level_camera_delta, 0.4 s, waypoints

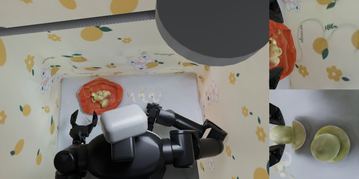R 122 1327 304, 11 92 37, -96 0 28, 41. L -301 1145 243, 6 26 96, 100 1 -6, 92. Camera 1377, -1 95 30, 100 1 0

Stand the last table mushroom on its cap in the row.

R499489494500500500484
